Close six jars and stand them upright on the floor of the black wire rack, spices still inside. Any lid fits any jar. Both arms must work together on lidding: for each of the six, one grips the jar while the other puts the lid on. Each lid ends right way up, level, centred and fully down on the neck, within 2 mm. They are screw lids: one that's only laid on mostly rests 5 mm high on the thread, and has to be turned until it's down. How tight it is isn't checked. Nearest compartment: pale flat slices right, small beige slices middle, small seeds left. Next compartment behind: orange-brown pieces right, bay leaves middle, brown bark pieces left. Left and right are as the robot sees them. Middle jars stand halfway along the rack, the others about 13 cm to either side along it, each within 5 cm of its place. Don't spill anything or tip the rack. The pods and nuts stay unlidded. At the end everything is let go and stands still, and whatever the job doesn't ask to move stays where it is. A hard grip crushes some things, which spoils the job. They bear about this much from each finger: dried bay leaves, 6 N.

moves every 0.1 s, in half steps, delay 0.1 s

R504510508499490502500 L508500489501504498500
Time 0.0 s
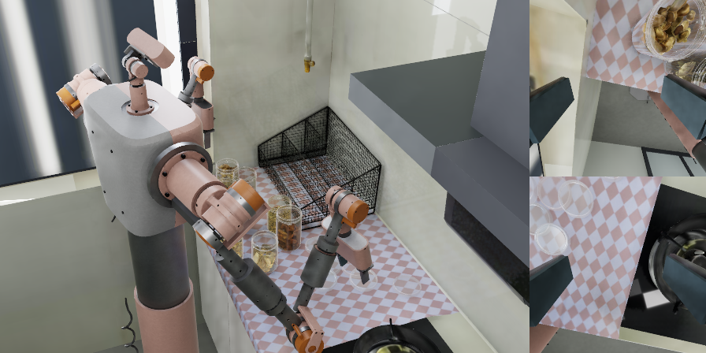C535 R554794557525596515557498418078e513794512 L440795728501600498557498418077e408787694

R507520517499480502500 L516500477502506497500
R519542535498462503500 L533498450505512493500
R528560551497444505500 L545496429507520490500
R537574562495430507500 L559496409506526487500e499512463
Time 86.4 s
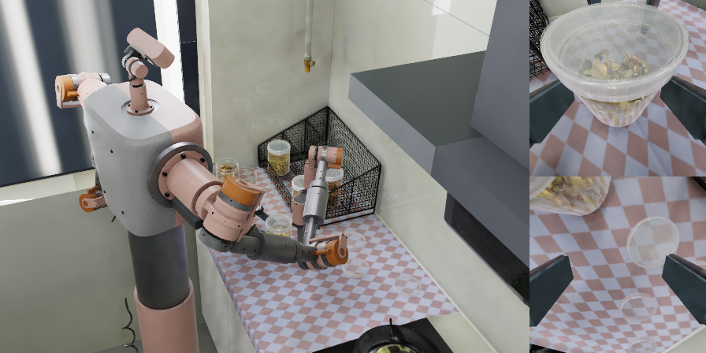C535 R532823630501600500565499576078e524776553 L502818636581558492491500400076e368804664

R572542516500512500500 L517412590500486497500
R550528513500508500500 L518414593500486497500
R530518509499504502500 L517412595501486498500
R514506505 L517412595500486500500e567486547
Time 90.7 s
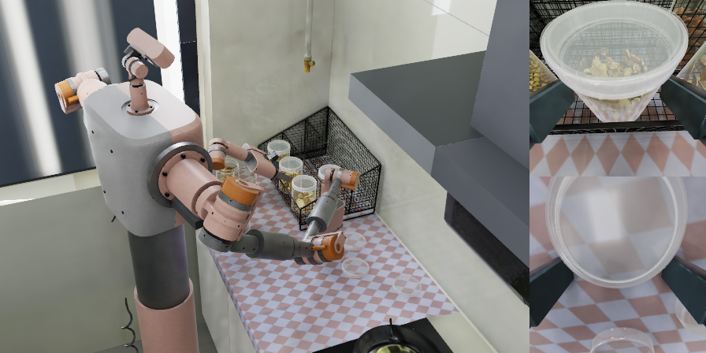C535 R544844636500600500571500570076e522776557 L515819714578557526532500405076e378799694

R500500500500500500494
R500500500500500500494
R502500501500500500504
hold
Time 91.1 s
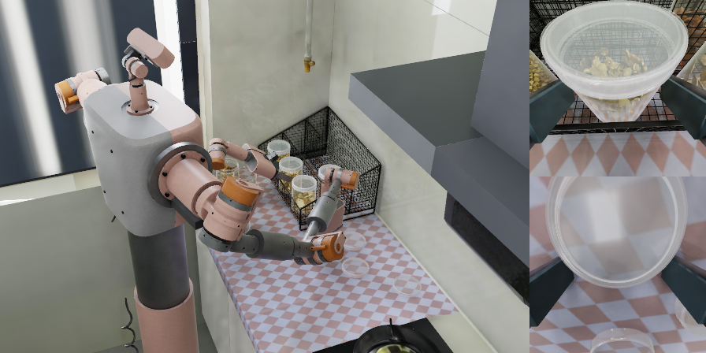C535 R544844636500600500571500570076e522776557 L515819714578557526532500405076e378799694

hold
R500482500 L500500500500500500514
R500466500502498501500
R499444494500470500500 L489492495
R496428488498444499500 L477484491
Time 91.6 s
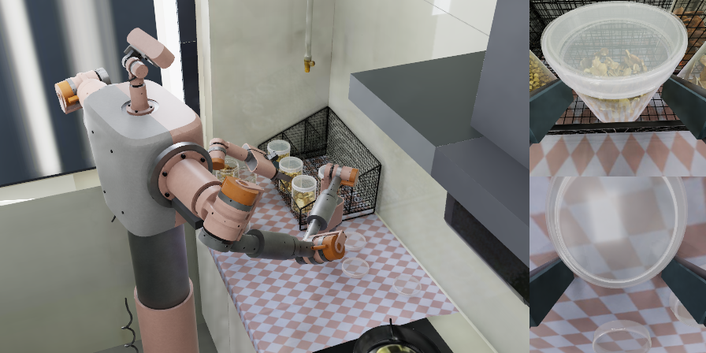C535 R543839636500600500567500574076e523775557 L515818714578557526532500405078e377799694

R496420485501424498500 L465472488500502503500
R497418481501410498500 L460462484499502504500
R499418477501408498500 L452432478495506514500
R498418479501406498500 L444408475492512521500
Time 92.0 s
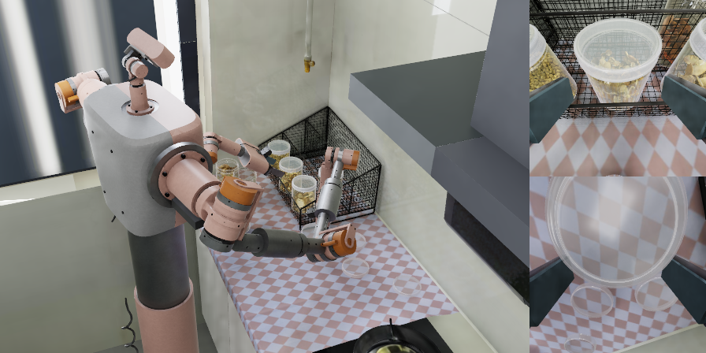C535 R542822632500600501511499599076e530770554 L507812711576561525531500405078e376798696

R498426482500418497500e526476498 L431414469491516530500
R500434483500428497500e516482501 L416442463491518540500
R500456490500452500500 L403474454491522548500
R501472496500474500500 L391498450490526552500
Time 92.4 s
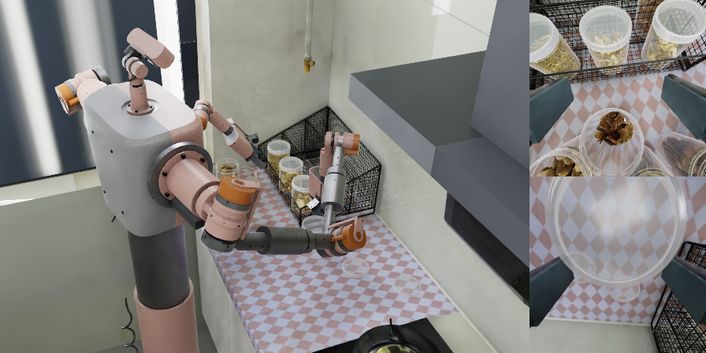C535 R541808628501600500453500588076e536766553 L490799704558580512520500402078e385793705

R501486498500488500500 L384510450493526556500
R500496500e484512506 L382514449496524558500e556496461
Re478518507 L397512452499522550500e545496468
L408510457501522544500
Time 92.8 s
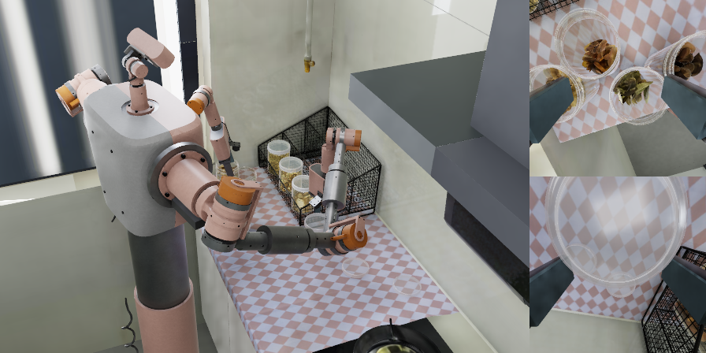C535 R542806628501600500446501584076e537765554 L465802694521598501501501400078e396790704

L437508471500516532500
L464504482501508520500
L484502491501504508500
Re488510504 L497500498e499498509
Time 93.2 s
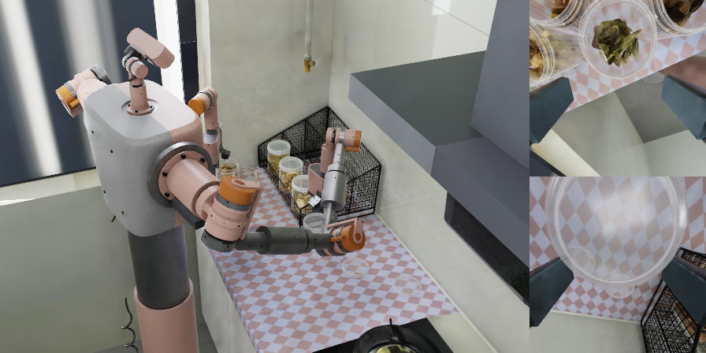C535 R541806628500600500446500584076e535766554 L453803689500600500492500400078e400790700

Re488510504 Le498498510
hold
hold
hold
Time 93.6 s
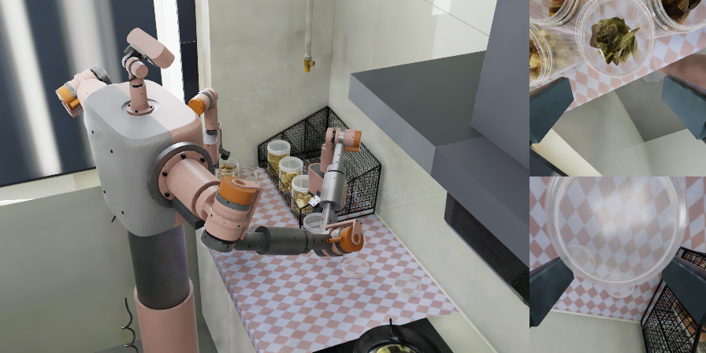C535 R541806628501600500446500584076e534766555 L453803688500600500491500400078e400790701

L500516500
L500532500
L499550502
L502564501
L506550499
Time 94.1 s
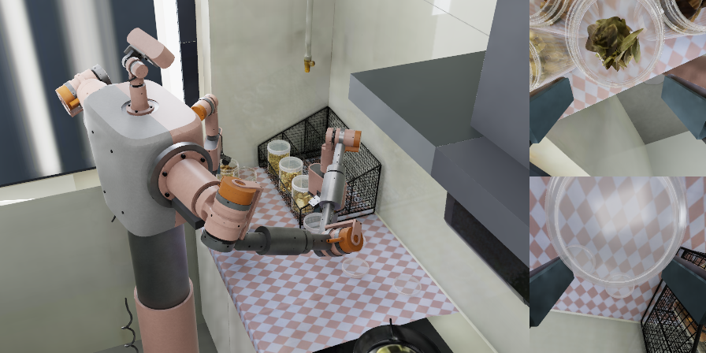C535 R541806628501600500446500584076e534767555 L454810688501600500491500400078e396791702

L511532498
L514516500
L514506500
L508500499
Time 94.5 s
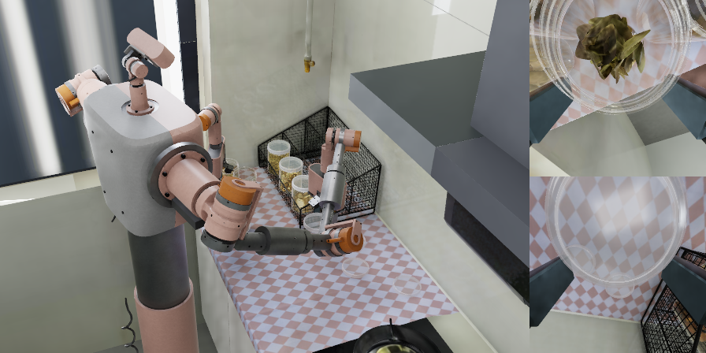C535 R541806628501600500446500584076e534767555 L455817688500600500491500400078e393792702

hold
L500500500498500499494
L500500500498500499494
L500500500500500500489
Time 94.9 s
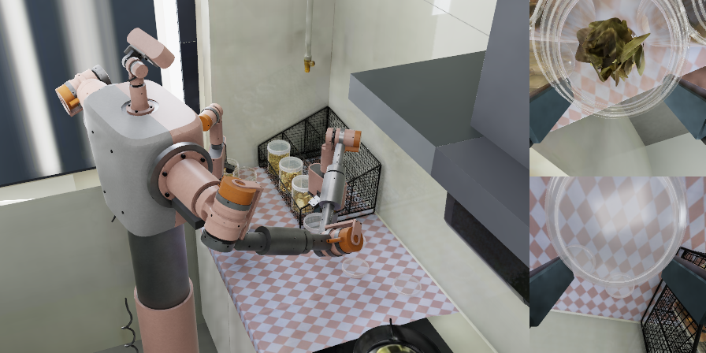C535 R541806628501600500446500584076e534767555 L456817688500600500491500400077e393792702

L500500500500500500494
L500500500500500500494
L500500500500500500494
L500500500500500500504
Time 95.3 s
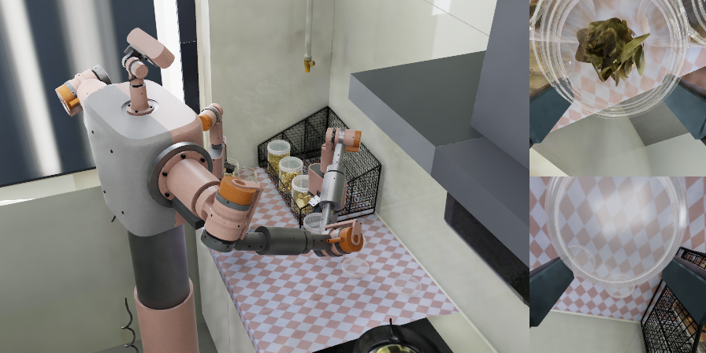C535 R541806628501600500446500584076e534767555 L456817688500600500491500400077e393792703

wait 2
L499484502
L498466503
L497442505
L494422505
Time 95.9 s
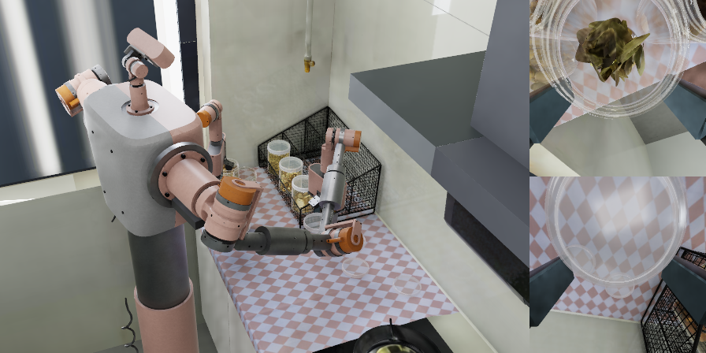C535 R541806628501600500446500584076e534767555 L455812689500600500491500400077e396790702

L498406503
L502398501
L503394500
L503392500e581442503
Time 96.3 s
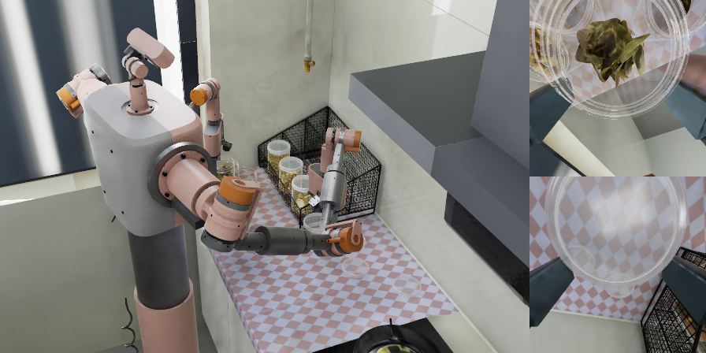C535 R541806628501600500446500584076e534767555 L454792689499600501491501400077e410784700

L510402492e577438505
L520410489501500498500
L552454463500494497500
L580492441500492497500e536464501
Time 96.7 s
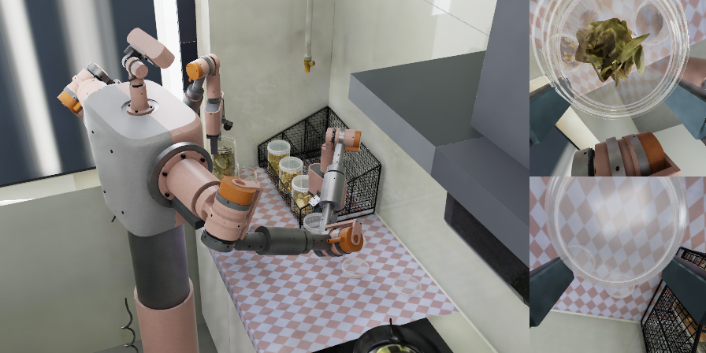C535 R541806628501600500446500584076e534767555 L458774687500600500493501400077e425773699

L587512432500492500500e531464507
L589516433502492501500
L588518434502490501500
L589520433500490500500e538458488
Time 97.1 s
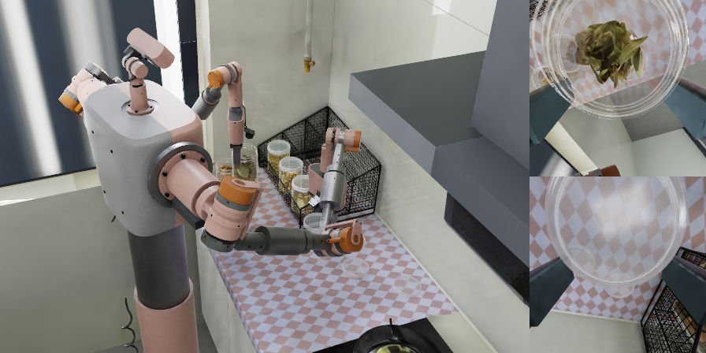C535 R541806628501600500446500584076e534767555 L476776673501600500501500400077e432766697

L584534436500492500500e530462499
L576548444502492501500
L566568448502492501500
L559582454502492501500e509494487
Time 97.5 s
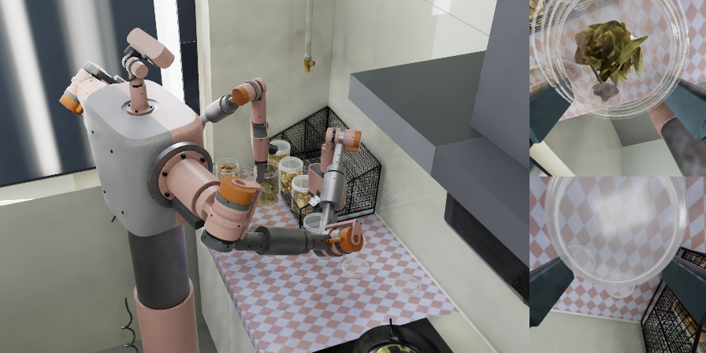C535 R541806628501600500446500584076e534767555 L494784660501600500508500400077e438760694

L555590456500492503500e509494487
L551592458500494503500
L548588460502494501500
L545584463502494501500
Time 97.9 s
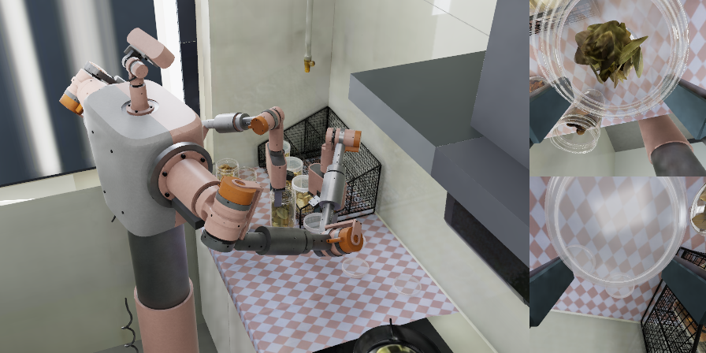C535 R541806628501600500446500584076e534767555 L505803650501600500513500401077e441759691

L529564479
L516546494
L507530497
L502518501
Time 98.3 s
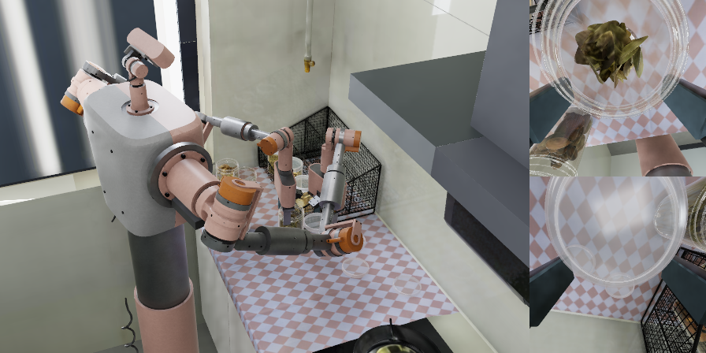C535 R541806628501600500446500584076e534767555 L511815646500600500515500401077e444753691

L499508502
hold
hold
hold
L500500500500500500514
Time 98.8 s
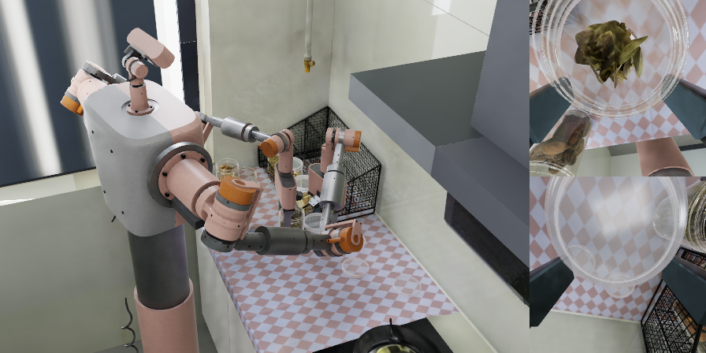C535 R541806628501600500446500584076e534767555 L511816646500600501515501401077e444753691

hold
hold
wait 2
L494502501502500494500
L487504501502500490500
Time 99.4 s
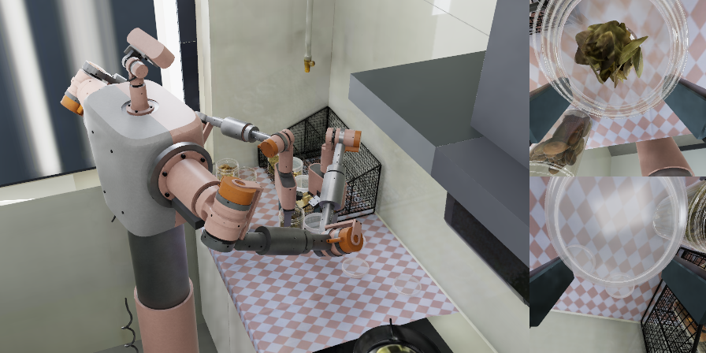C535 R541806628501600500446500584076e534767555 L511816646501600501515501401078e442755691

R490500515500488500500 L489510502505500465500e429602504
R477502530500478500500 L496516502508500440500e379656484
R449502562500456500500e470486553 L491522496508500430500
R428504589500436500500e464472572 L491522496509498428500
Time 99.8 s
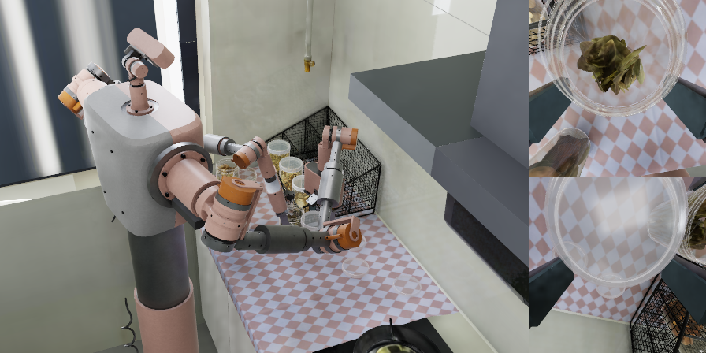C535 R538806633500600500435500576076e532765559 L511818647534594507516501401078e425775690

R421506591500436500500 L488524496509498431500e306628425
R427508583501440498500 L486526495510498434500e308594436
R447508558501460498500 L491524499508500454500
R466506535498478499500e496470527 L499520502505502472500
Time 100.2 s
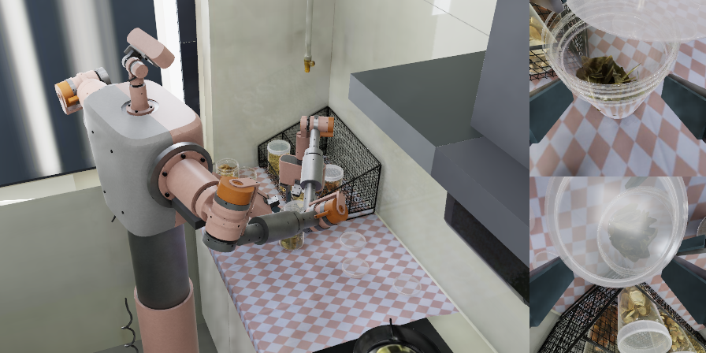C535 R523807650500600502408499539076e526759571 L511821646575565512516500401078e391799678

R484504516498490499500e512474511 L509508504503500485500e456514462
L510504502e474510440
L506502499
hold
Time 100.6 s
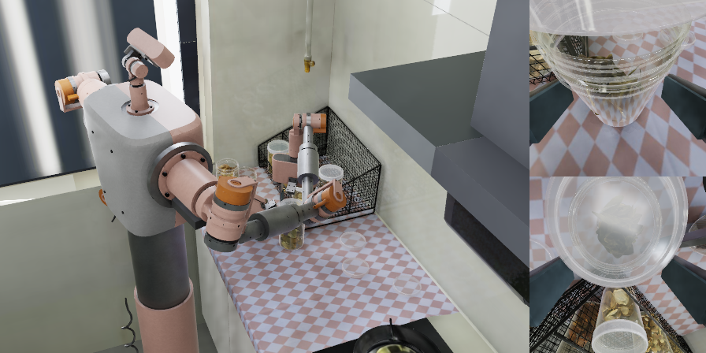C535 R519808653500600501405500532076e525756575 L513823646581557513516500401078e381802673

L500500500500500500494
L500500500500500500494
L502500501500500500489
L500500500500500500494
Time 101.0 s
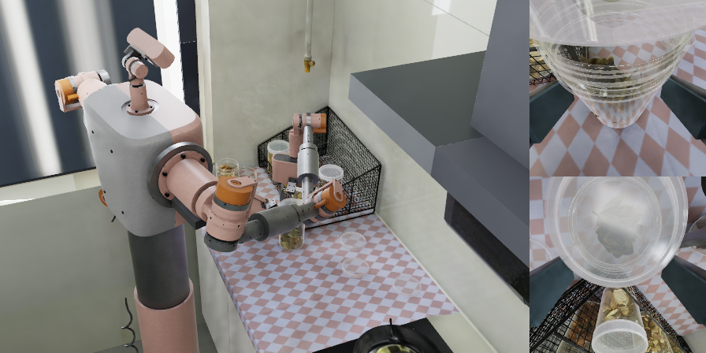C535 R519808653500600501405500532076e525756575 L513823646581557513516500401077e381802673

L500500500500500500494
L500500500500500500494
L500500500500500500504
hold
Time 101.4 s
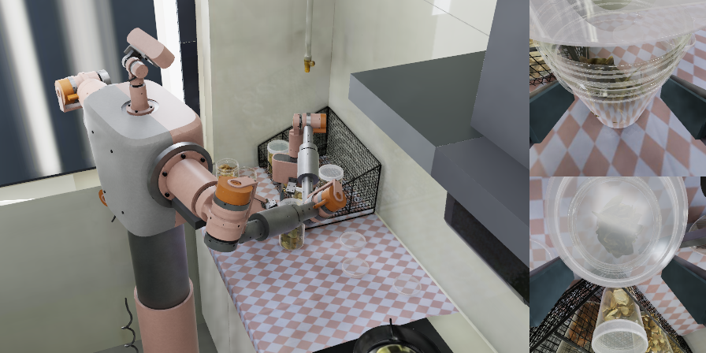C535 R519808653500600501405500532076e525756574 L513823646581557513516500401077e382802672

hold
R502508497
R505516496
R505510496
R501504498
hold
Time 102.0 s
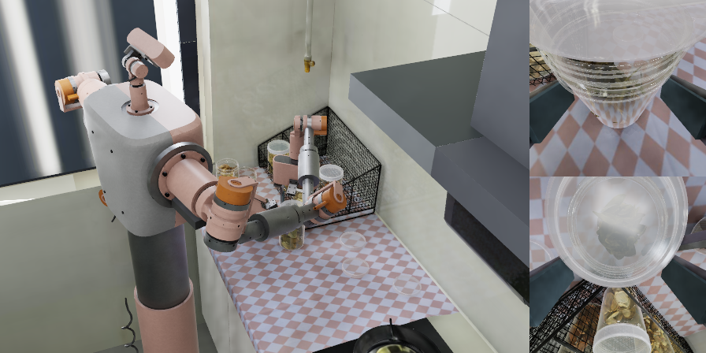C535 R520809653500600501405500533076e526756574 L513823646581557513516500401077e382802672

hold
R500504500
R500508500
R500510500
R500510500
R501510498e510494497
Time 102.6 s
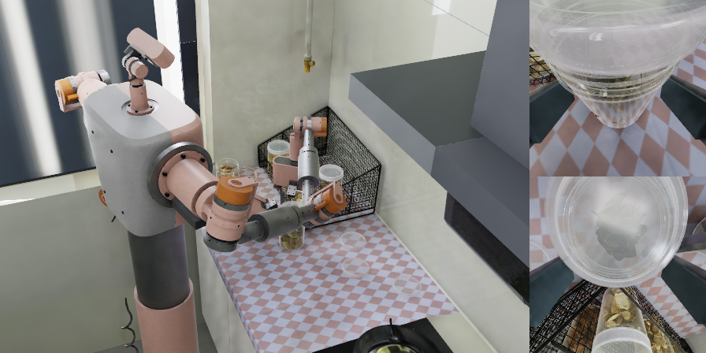C535 R520811653500600501405500533076e526757574 L513823646581557513516500401077e382802672

R501510498e510494497
R501508498
R500506500
R500506500
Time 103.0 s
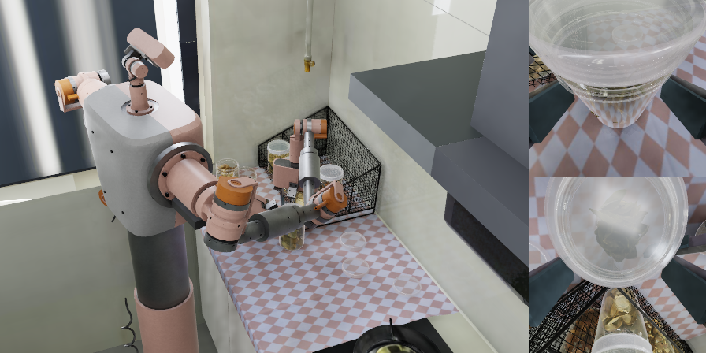C535 R520812653500600501405500532076e527756573 L513823646581557513516500401077e382802672

R501504498
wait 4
R501502498500510500500
R504502498500520500500
R504504498499522502500
R503502500499518502500
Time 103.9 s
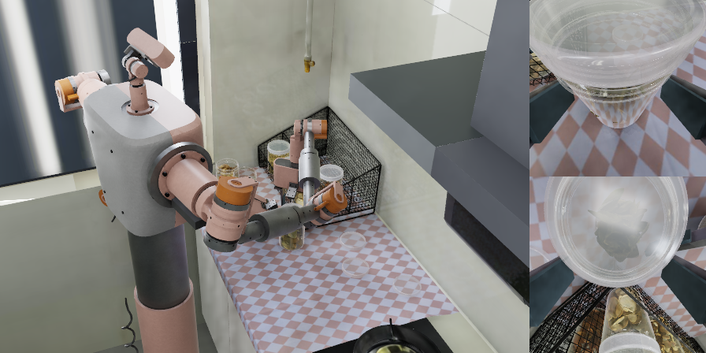C535 R521813653500600501409500540076e526757573 L513823646581557513516500401077e382802672

R504502498500518500500
R502502497500522500500
R502502497500522500500
R502502497500518500500
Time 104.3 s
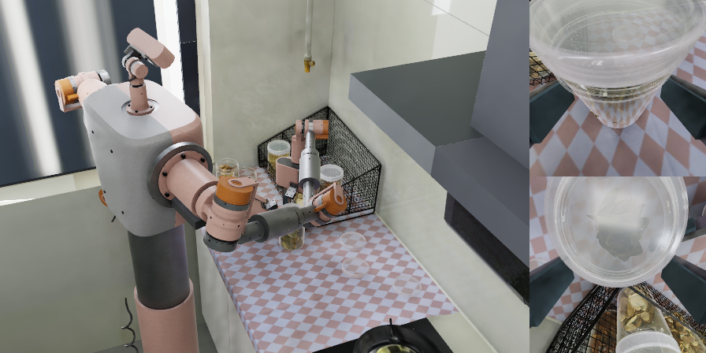C535 R521813653501600501415500553076e526757573 L513823646581557513516500401077e382802672

R501502498500510500500
hold
hold
hold
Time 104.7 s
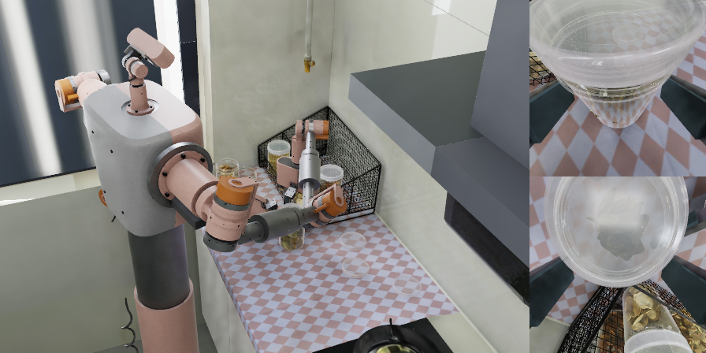C535 R522813653501600501419500558076e526758573 L513823646581557513516500401077e382802672

R500500500
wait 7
R504500498500516500500
R506502495500534500500
R506502495500538500500
R505500493500538500500
R506502492500538500500e482520497
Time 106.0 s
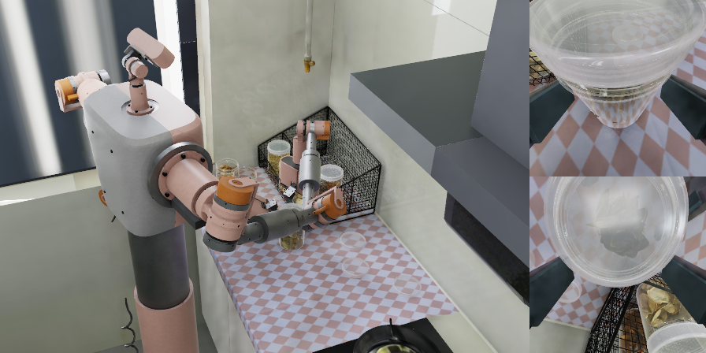C535 R523813651501600501435500576076e525759572 L513823646581557513516500401077e382802672

R505502493502538501500e480522498
R503500492502540501500
R501502491500538500500
R501502491500538500500
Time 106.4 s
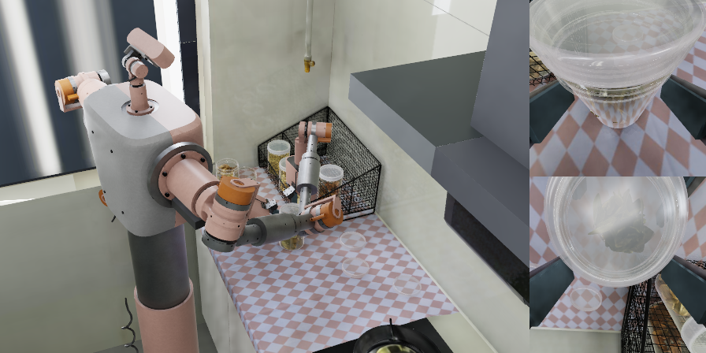C535 R524813650502600501460500592076e522763571 L513823646581557513516500401077e382802672

R501502491500538500500
R500500493500538500500
R499502492500540503500
R500502490500538503500
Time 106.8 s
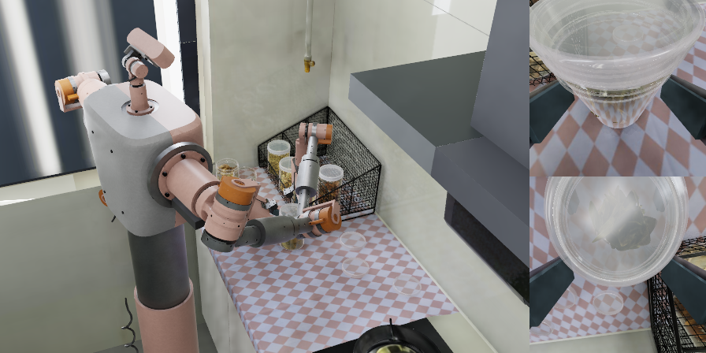C535 R525813647502600500490501599076e521765570 L513823646581557513516500401077e382802672

R500500490500536500500
R496502492500536500500
R496504492500538500500
R496504492500538500500
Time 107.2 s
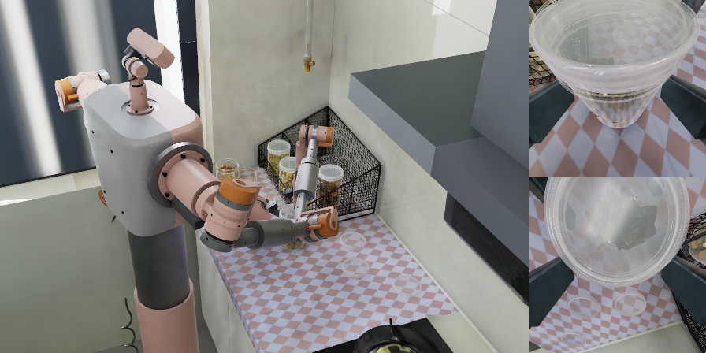C535 R525814645502600499519501598076e519767569 L513823646581557513516500401077e382802672

R496502492500536500500
R496502495500520500500
R495502497500518500500
R496500495500528500500
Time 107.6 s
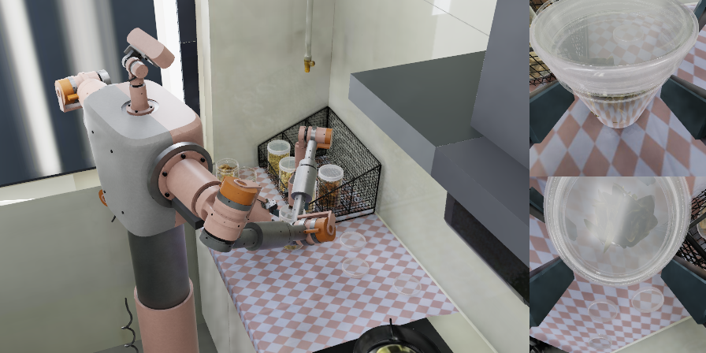C535 R524814644502600499540500591076e517769569 L513823647581557513516500401077e382802672

R496500495502524501500
R495502497502520501500
R495502497500520500500
R495500497499520502500e507500497
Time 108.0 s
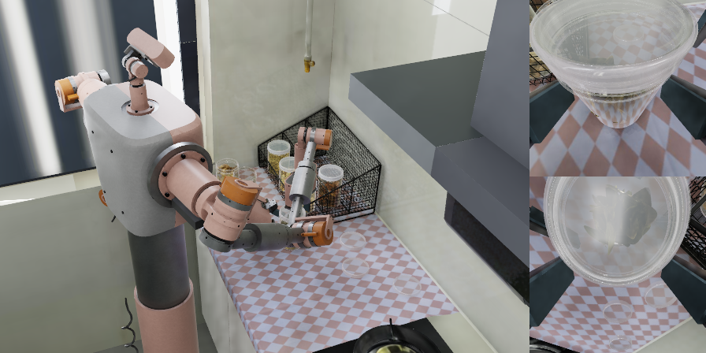C535 R524814643502600499556500583076e515771569 L513823647581557513516500401077e382802672

R495500497500518500500e511498495
R498502496500516500500
R498502496500516500500
R495500497500518500500
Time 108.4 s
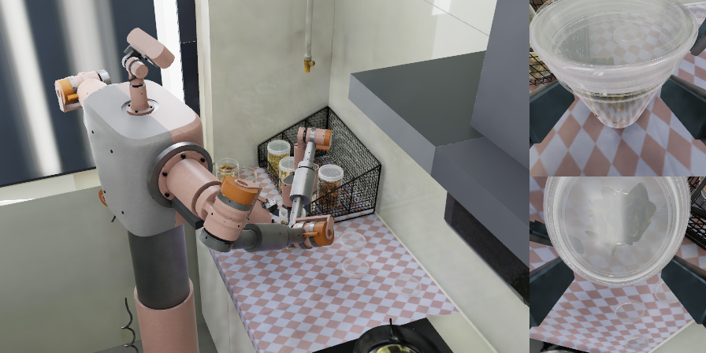C535 R523814642501600499568500574076e516771568 L513823647581557514516500401077e381802672

R495500497500518500500
R497502498500510500500
R497502498500512500500
R497500498500518500500e508498496
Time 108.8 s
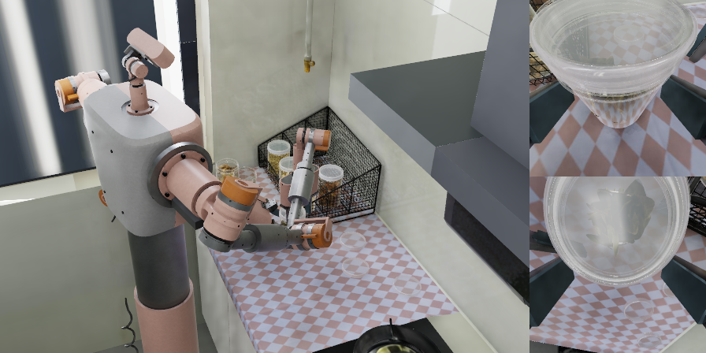C535 R523814641502600499576500565076e514772568 L513823647581557514516500401077e381802672

R494500498499518502500e511498495
R497502498500516500500
R498502499500510500500
hold
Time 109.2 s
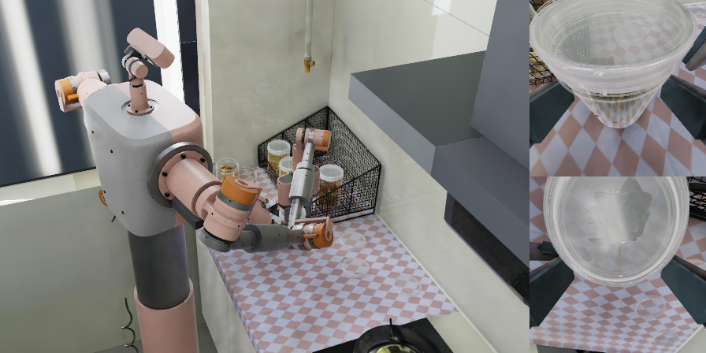C535 R522814641501600498583500555076e515772567 L513823647581557514517500401077e381802672

hold
hold
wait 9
R500500500500500500514
hold
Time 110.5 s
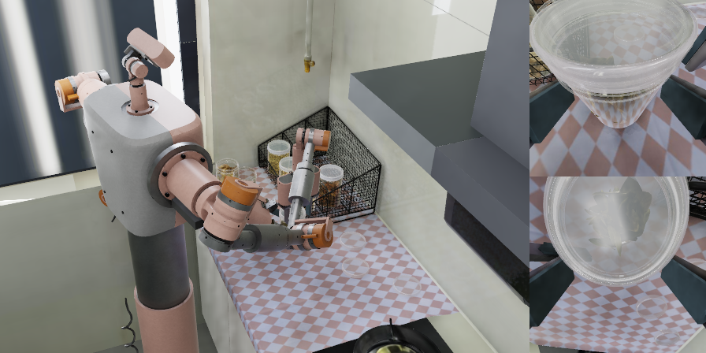C535 R522814641501600498584500555076e515772567 L513823647581557514517500401077e381802672

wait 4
R505498493
R509498487
R508484489 L500500500500500500514e486504468
R510470490 Le484504460
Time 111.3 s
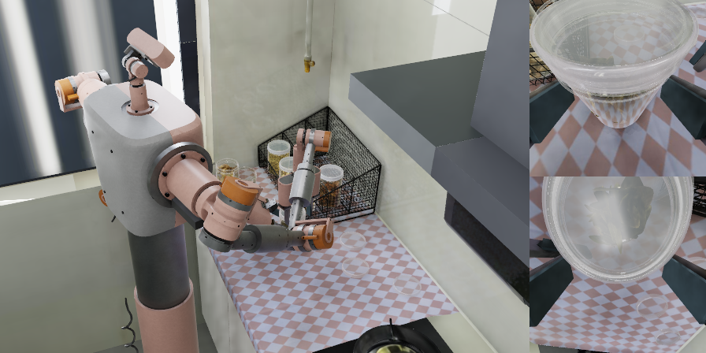C535 R522814640501600498584501555078e516772567 L513823647581557513516501401077e381802672

R519468487 L490496500497498508500
R528472481501498498500 L483492503498500513500
R554502465501494498500e545500461 L487468501494500537500
R579532450502490501500e552510439 L488454499489500561500e635458450
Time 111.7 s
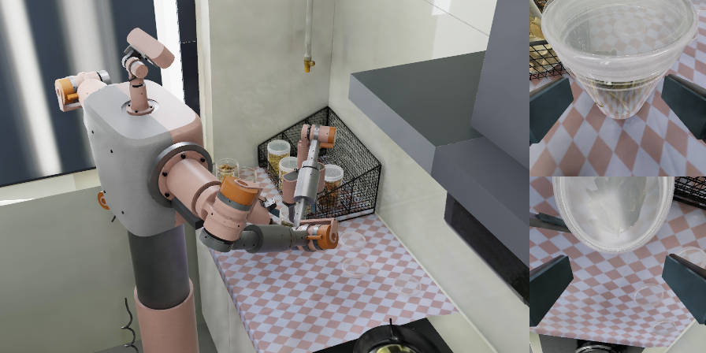C535 R527809636501600499583500556078e520771564 L510823647574566513516501401078e384801668

R596544440500492500500 L506446495487498550500
R594546439500494500500 L515460496490500535500
R593546441500492500500 L519480501496502517500
R593546441500492500500 L520488502e532480527
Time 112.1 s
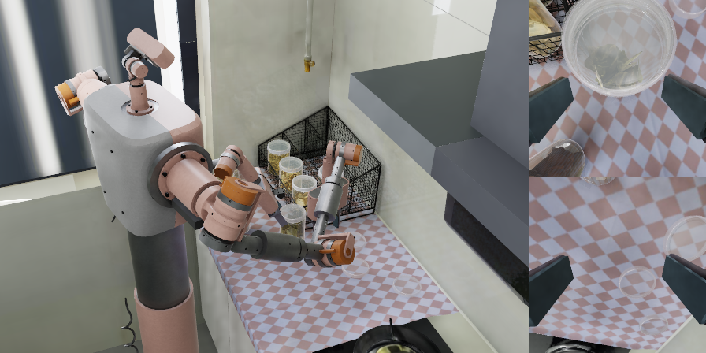C535 R545817625501600500578500563078e529773551 L510814647549587509518500402078e409792669

R593544441500492500500 L511500495e513492519
R593544441500492500500 L505500496
R584538446500494500500e515504462 L503500495500504500494
R575534452500496500500e511502471 L502500494497502500494
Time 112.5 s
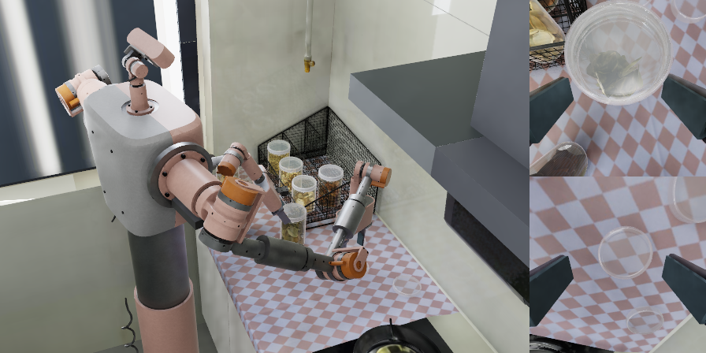C535 R564826613501600500572499569078e535774540 L512814648548587509518501402077e413790674

R551524470 L502500494497502500489
R531514480500498500500 L502500494498502499489e503498510
R514506490 L502498497498502499489e504496512
R504502498 L501498498500502500494
